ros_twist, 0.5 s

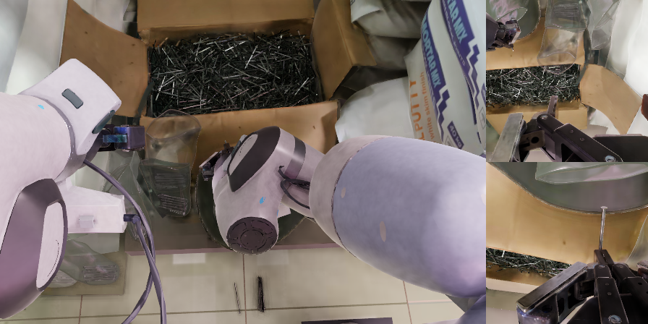R 425 -10 251, 69 9 -72, -27 95 -15, 2. L 342 175 501, 46 -1 -89, 2 100 0, 88. Camera 81 -16 1030, 37 -3 -93, -4 -100 1

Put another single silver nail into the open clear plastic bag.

right_twist: {linear: {x: 0.012, y: -0.013, z: -0.071}, angular: {x: -0.03, y: -0.03, z: 0.00}}
right_gripper: {position: 0.000}
left_twist: {linear: {x: 0.000, y: 0.000, z: 0.000}, angular: {x: 0.00, y: 0.00, z: 0.00}}
left_gripper: {position: 0.088}
